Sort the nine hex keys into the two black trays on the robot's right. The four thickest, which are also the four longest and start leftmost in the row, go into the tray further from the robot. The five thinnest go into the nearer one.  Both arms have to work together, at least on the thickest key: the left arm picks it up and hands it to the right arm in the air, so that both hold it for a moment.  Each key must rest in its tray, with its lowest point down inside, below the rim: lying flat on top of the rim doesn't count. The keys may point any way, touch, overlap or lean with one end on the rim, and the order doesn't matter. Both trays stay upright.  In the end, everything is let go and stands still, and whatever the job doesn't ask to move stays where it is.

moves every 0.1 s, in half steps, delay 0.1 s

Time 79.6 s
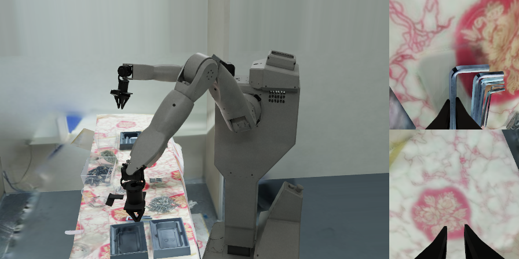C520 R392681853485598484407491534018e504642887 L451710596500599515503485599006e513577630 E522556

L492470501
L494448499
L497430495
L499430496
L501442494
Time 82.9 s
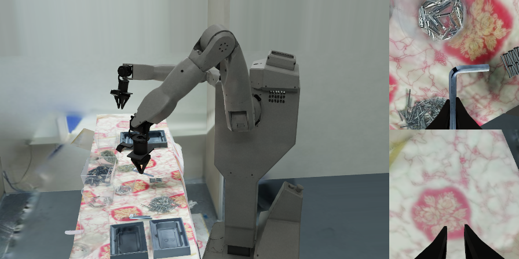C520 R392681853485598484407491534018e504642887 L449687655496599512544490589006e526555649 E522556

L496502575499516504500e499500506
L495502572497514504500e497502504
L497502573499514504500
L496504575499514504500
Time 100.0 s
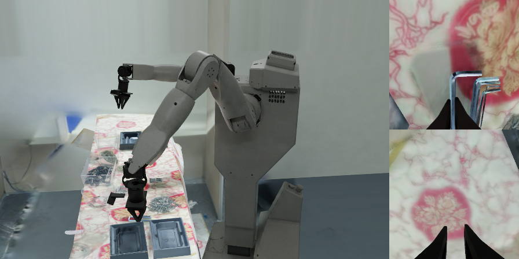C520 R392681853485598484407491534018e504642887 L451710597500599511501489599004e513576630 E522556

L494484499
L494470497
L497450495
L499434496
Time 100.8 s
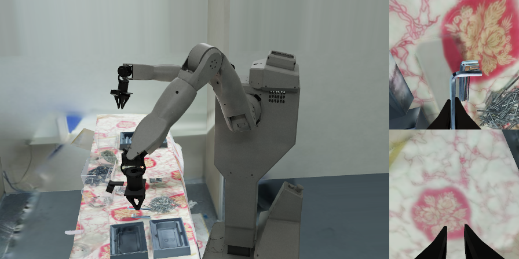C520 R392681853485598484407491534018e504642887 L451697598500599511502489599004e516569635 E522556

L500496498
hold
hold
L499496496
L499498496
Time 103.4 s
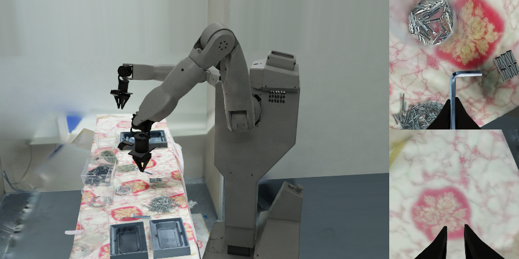C520 R392681853485598484407491534018e504642887 L448687660495599511546493588005e526554651 E522556

L497502571499514504500e496504501
L497504571499514504500e494506497
L496504575500514502500
L494504574500514502500
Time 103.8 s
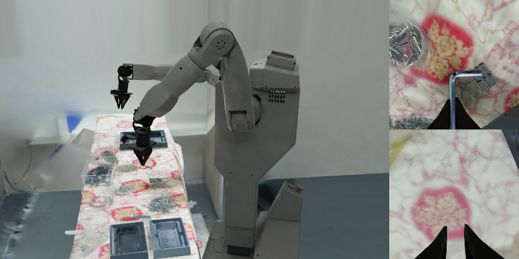C520 R392681853485598484407491534018e504642887 L447686674493599511555495583005e524554653 E522556

L495504572500514502500
L496508568500514502500e479508504
L493508570500514502500e476512500
L493506572500514502500
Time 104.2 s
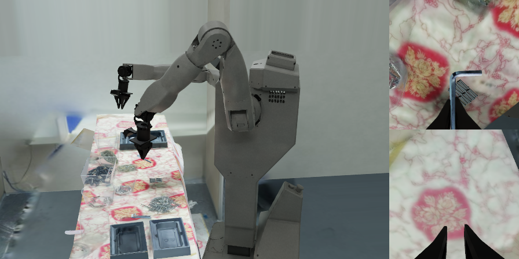C520 R392681853485598484407491534018e504642887 L445685688492599511564497577005e520554656 E522556

L495508570500514502500
L493508570498514502500
L491508570498514502500e465510516
L489508571498514502500e463514514
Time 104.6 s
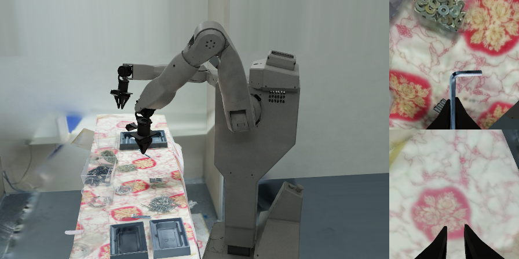C520 R392681853485598484407491534018e504642887 L444686703491599511571499570005e515554659 E522556

L489508569500514502500
L487510569500514500500
L485508568498514500500
L483508570496514499500
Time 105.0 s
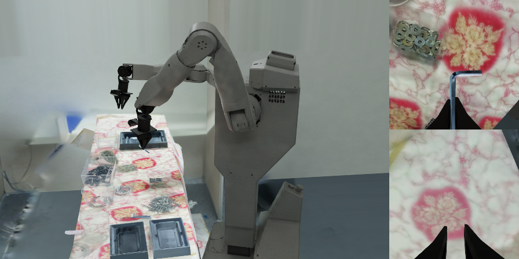C520 R392681853485598484407491534018e504642887 L441686717492599512578499563005e508556664 E522556

L485508568496514499500e457512537
L483508568498514500500e457514535
L483508568498514498500
L481510568496512497500
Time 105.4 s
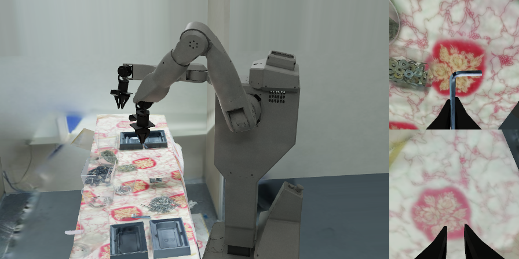C520 R392681853485598484407491534018e504642887 L438686731493599511584500555005e500557673 E522556

L481510570496514499500
L482510574498516500500
L479510569498514498500
L477510567496514497500
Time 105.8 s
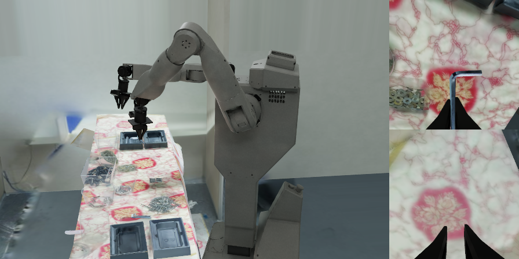C520 R392681853485598484407491534018e504642887 L434686743494599510588500547005e494558681 E522556

L477510569496514499500
L479510571496514499500
L479510571496514497500
L477510571496514497500
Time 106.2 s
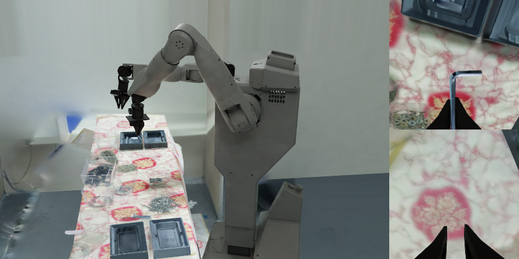C520 R392681853485598484407491534018e504642887 L429686758496600509593500538005e488561693 E522556

L475512571498514500500
L477512571498514500500e481518572
L479510571498514500500e486516577
L478508575496514501500
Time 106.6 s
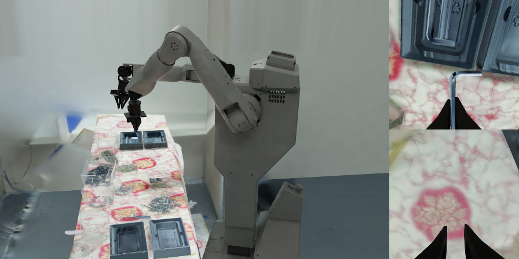C520 R392681853485598484407491534018e504642887 L424686771497600507596501529005e483564704 E522556

L478510575498514500500
L478514573498516498500
L477516569496516497500
L480532565496514499500
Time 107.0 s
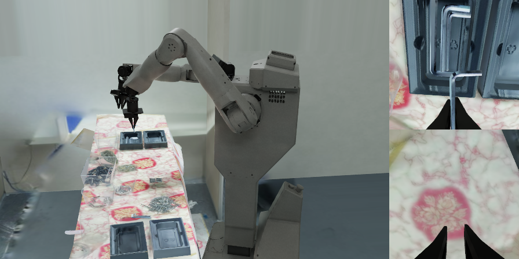C520 R392681853485598484407491534018e504642887 L420686783498600506598500520005e480568714 E522556

L484546564498512500500
L494564544498508498500
L500570522
L502558511
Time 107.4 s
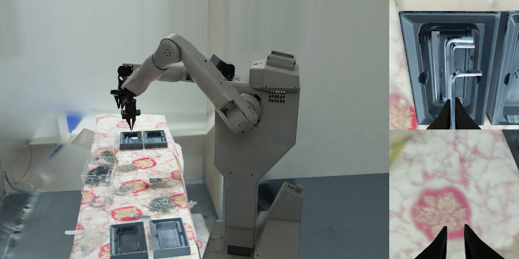C520 R392681853485598484407491534018e504642887 L418695792499600505599500514005e475575722 E522556

L501546506
L501538506
L499532506
L501530504
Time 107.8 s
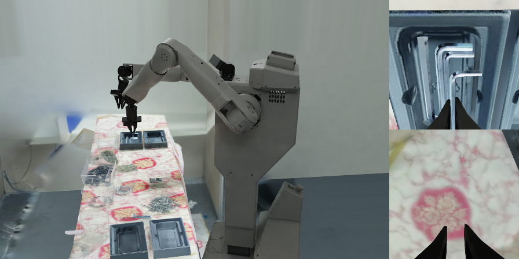C520 R392681853485598484407491534018e504642887 L418702793500600505599500514005e472580724 E522556

L500520502
L502520500
L502520502
L502522502
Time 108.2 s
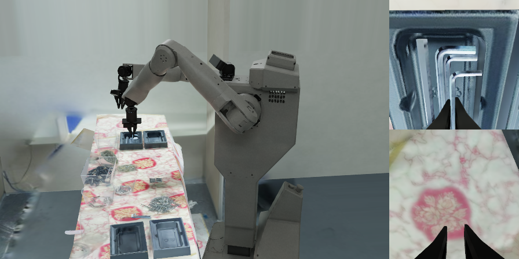C520 R392681853485598484407491534018e504642887 L418704793499600505599500514005e471581725 E522556

L502524502
L502524502
L502518502502500500514
L501512504502500500508
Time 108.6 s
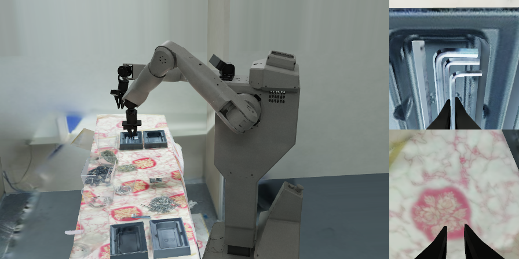C520 R392681853485598484407491534018e504642887 L418707793499600505599500514012e470582725 E522556

L500506502
L500506502
L502506502
L502506502
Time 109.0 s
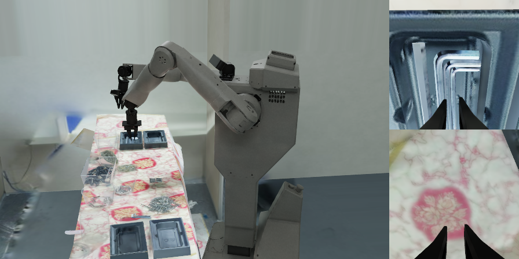C520 R392681853485598484407491534018e504642887 L418707793499600506599500514013e470582725 E522556

L502506502
L500506502
L500504500
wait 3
L502478498
L503454492
L505434485
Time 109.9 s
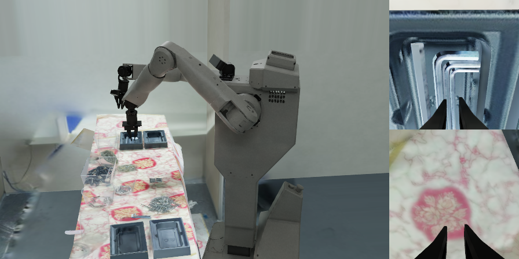C520 R392681853485598484407491534018e504642887 L419706793500600506599499514013e471580724 E522556

L502422478
L507432465500496502506
L513444454502492502506
L521464441502488500500
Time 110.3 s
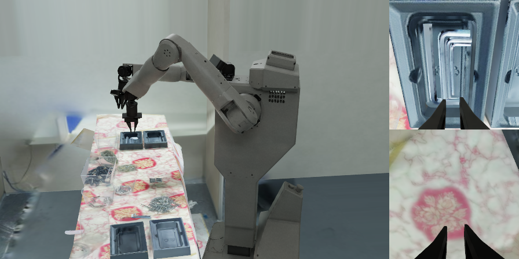C520 R392681853485598484407491534018e504642887 L421692787499600506599500516018e477572718 E522556

L523476433502484500500
L522488427502484500500
L522494427502484500500
L523496429504484501500
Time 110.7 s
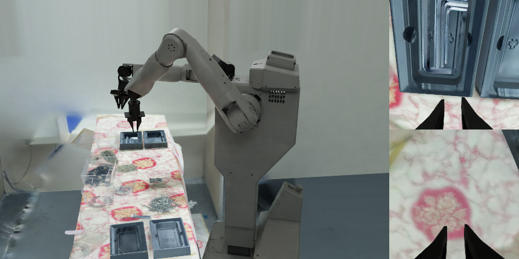C520 R392681853485598484407491534018e504642887 L425690774498600507596500526018e482566708 E522556

L525496429504486501500
L525496429504486501500e531476451
L523494431502486500500e531478451
L523494431502486502500
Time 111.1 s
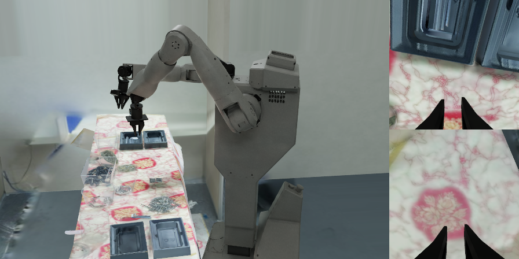C520 R392681853485598484407491534018e504642887 L430689759497600508593500536018e487561698 E522556

L523496431504484501500
L524496433504484501500
L519498428502484502500
L521496433504486501500e527496430
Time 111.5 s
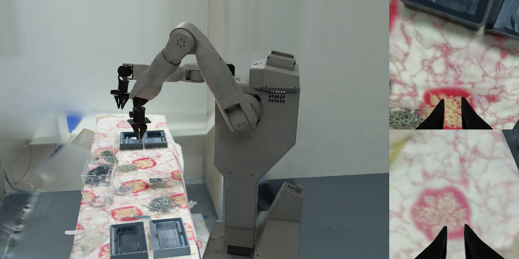C520 R392681853485598484407491534018e504642887 L434689746495599509589501546018e492558687 E522556

L521496433504486501500e526502423
L517498430506484501500
L519500428504484501500
L519498432504486501500
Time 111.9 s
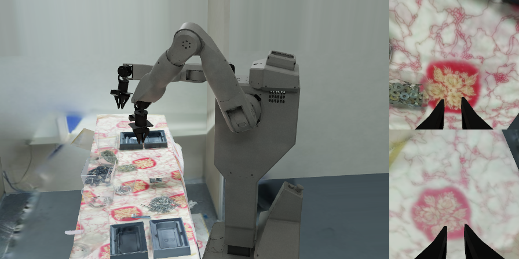C520 R392681853485598484407491534018e504642887 L438689732494599510584500555018e498557675 E522556

L514498433504486501500
L511498431502484500500e533510433
L511500431500484500500e532512437
L513502431500484498500
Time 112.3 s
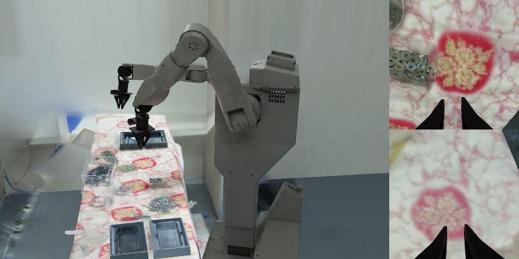C520 R392681853485598484407491534018e504642887 L441688717492599511576499565018e505557664 E522556

L511502429500484498500
L509500430500484498500
L506500432500484498500
L506502432500484498500
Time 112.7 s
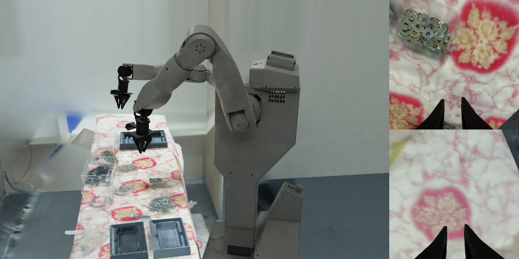C520 R392681853485598484407491534018e504642887 L442689702493599509568498573018e511558656 E522556

L507502430498486498500
L504502432498486498500
L502502431500484498500
L502504431500484498500
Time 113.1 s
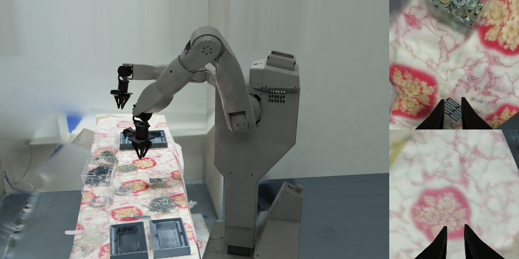C520 R392681853485598484407491534018e504642887 L444690690494600508561498579018e515558651 E522556

L499504429500484498500e522500490
L498502433500484498500e519498495
L499504431498484498500
L499500431498484500500
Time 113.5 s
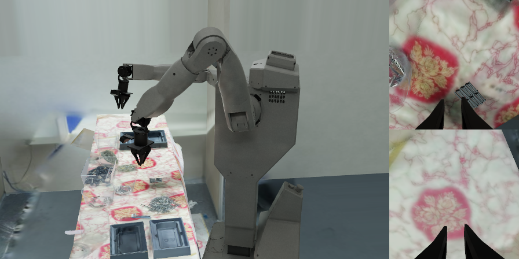C520 R392681853485598484407491534018e504642887 L444691674495600507550497586018e519559648 E522556

L497502428498484500500
L499502429498484498500
L499504431500484498500
L501506431500484498500e504502499
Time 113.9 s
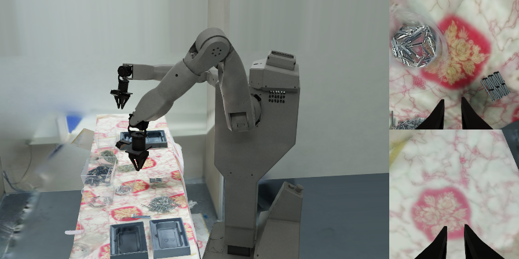C520 R392681853485598484407491534018e504642887 L444691660496600505540497592018e522559646 E522556

L501506429500484498500e499502504
L499506429498484498500
L497504428498484498500
L499506429499484496500
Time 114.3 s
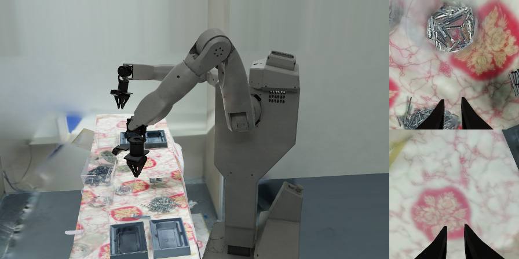C520 R392681853485598484407491534018e504642887 L444691645496600504529497596018e523560644 E522556

L501508429499484496500
L501510429498484498500
L503510429500484498500e488508500
L501508429501484496500e484508501
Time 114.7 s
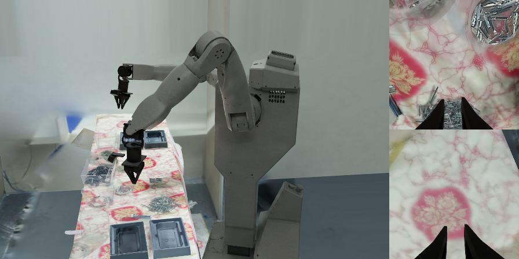C520 R392681853485598484407491534018e504642887 L444692631498600504518497598018e522561643 E522556

L501510427499484496500
L499510429498484498500
L501514431500482498500
L502526431501484496500e476524487
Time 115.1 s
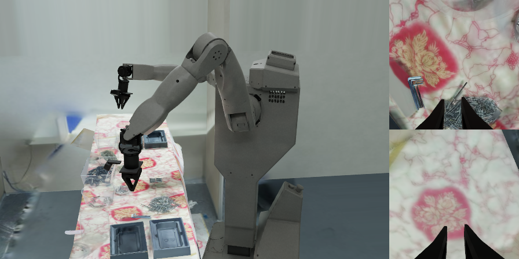C520 R392681853485598484407491534018e504642887 L444692617498600502507498600018e519563641 E522556

L503534438501486496500e470526488
L503528462499492496500
L503530472
L503530472
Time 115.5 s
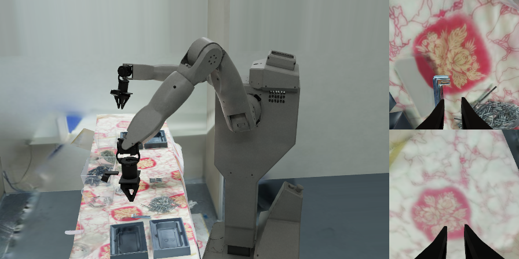C520 R392681853485598484407491534018e504642887 L444697609501600501502499600018e515567639 E522556

L501532472
L504530476
L505528485
L502522488e486512497
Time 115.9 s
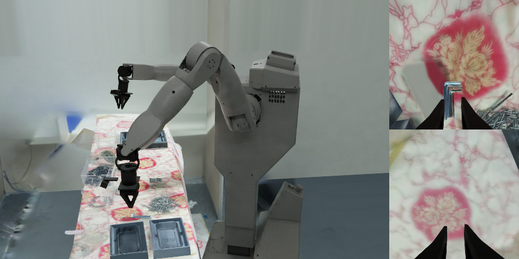C520 R392681853485598484407491534018e504642887 L444701605500600502502498600018e514570636 E522556

L502518490e488510500
L504518489
L502518490
L500518490
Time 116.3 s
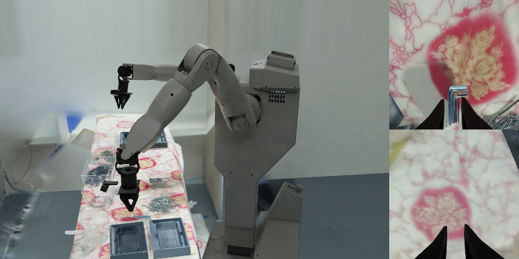C520 R392681853485598484407491534018e504642887 L444704603500600502502498600018e512571635 E522556

L503518492
L503512496
L502508498
L500504498
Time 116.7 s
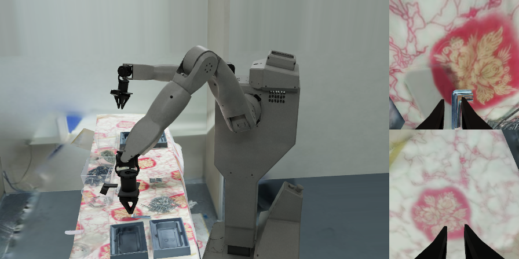C520 R392681853485598484407491534018e504642887 L444705602500600502502498600018e512572635 E522556

L502504498
L502506498
L502506498
L502504500
L500504500
L500504500
L500504500
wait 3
L498514498500502500490
L499524496500502500490
L500528498500502500494
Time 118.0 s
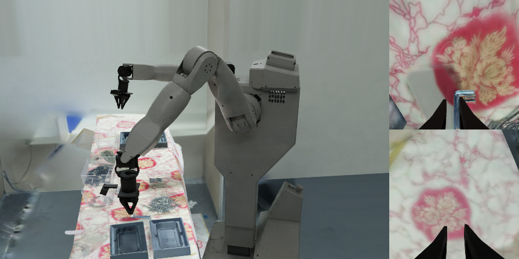C520 R392681853485598484407491534018e504642887 L444707601501600502502498600006e511574634 E522556

L500526500
L500520500
L498516502
L498512498
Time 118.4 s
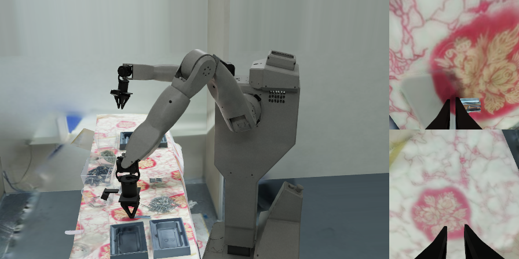C520 R392681853485598484407491534018e504642887 L445710601501600502503498600006e510575633 E522556

L497510493
L498508487
L499508484
L499508482
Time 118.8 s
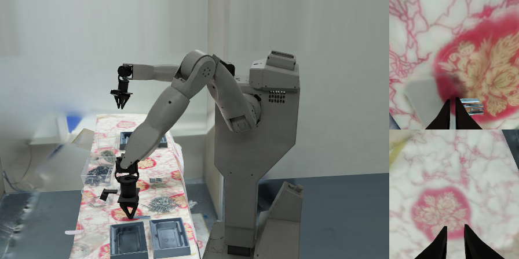C520 R392681853485598484407491534018e504642887 L444710599500600502503498600006e510576632 E522556

L499508484
L500504490
L499500494
L500494498
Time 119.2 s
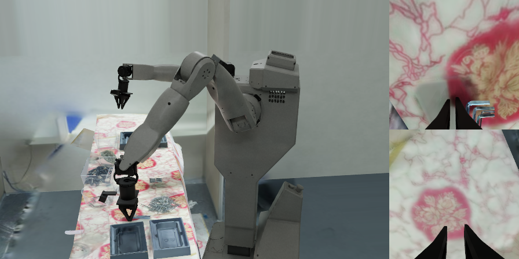C520 R392681853485598484407491534018e504642887 L444710598501600502503498600006e510577631 E522556

L498488500
L516480503502500500510
L531476506502500500510
L526478505500500502507
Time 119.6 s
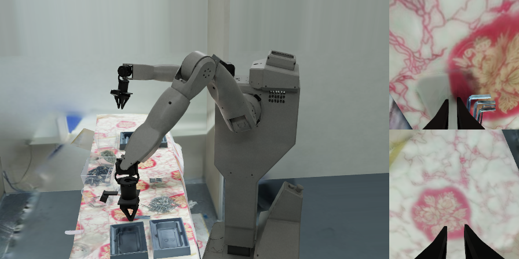C520 R392681853485598484407491534018e504642887 L447708597501600503502497600014e511576632 E522556

L513490508
L511498506
L513502506
L511500504502500500500
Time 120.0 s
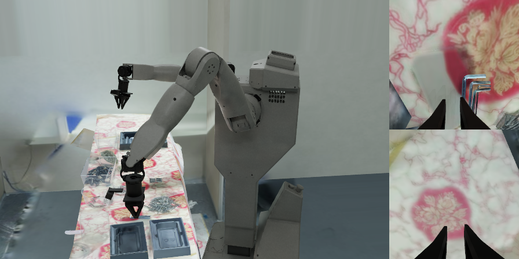C520 R392681853485598484407491534018e504642887 L451707599501600504503496600015e514573633 E522556

L506498499
hold
hold
hold
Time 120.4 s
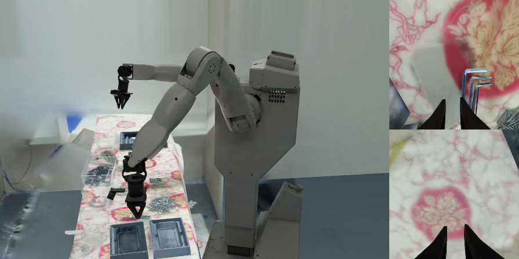C520 R392681853485598484407491534018e504642887 L451707598501600504503496600015e515573633 E522556

L497504506
L498510510
L500514510
L500516510
L499514508
L499510506
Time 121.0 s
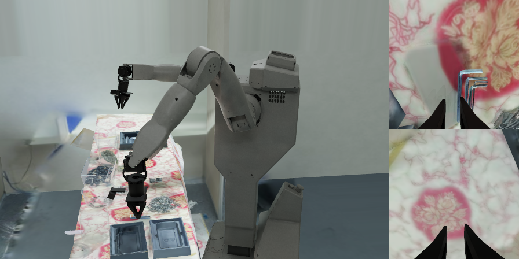C520 R392681853485598484407491534018e504642887 L451708600500600504503496600015e515573633 E522556

L502506500
L500506500
L502506500
L500506500
L500504500
L500504500
L500504500
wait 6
L500508500
L500512498
L500516500
L502516500
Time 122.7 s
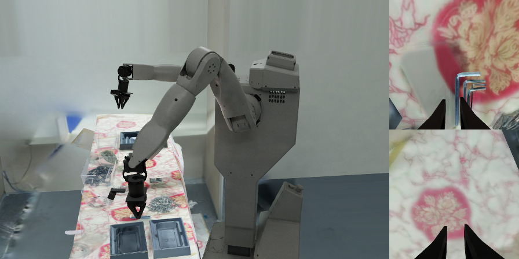C520 R392681853485598484407491534018e504642887 L451710600501600504503496600015e514573632 E522556

L500514500
L500514500
L500510500e506510489
L500508500e508510489
